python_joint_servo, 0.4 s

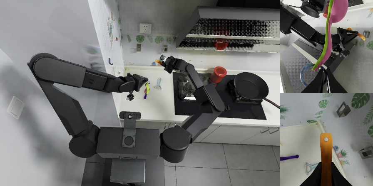R joints -68 43 55 -80 -52 37 42, 588 -177 377, 58 56 -59, 81 -41 41, 15. L joints -33 -162 53 129 -14 -10 -20, 336 -60 531, 50 -77 -39, 70 63 -34, 6. Camera -185 -45 1271, 51 1 -86, 5 -100 1
right.servo_j([-1.182, 0.754, 0.952, -1.402, -0.899, 0.638, 0.742])
right.gripper.move(0.015)
left.servo_j([-0.584, -2.831, 0.926, 2.249, -0.241, -0.174, -0.351])
left.gripper.move(0.006)

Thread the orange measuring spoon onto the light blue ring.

right.servo_j([-1.321, 0.865, 0.923, -1.491, -1.083, 0.951, 0.847])
right.gripper.move(0.009)
left.gripper.move(0.000)
